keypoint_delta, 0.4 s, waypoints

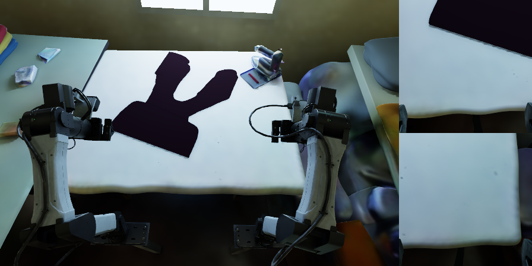R 290 618 376, 1 89 45, 100 1 -5, 98. L -343 608 386, 0 88 47, 100 2 -4, 98. Camera 917, 0 85 53, 100 0 0

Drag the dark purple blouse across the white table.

L534522514491500501509500501
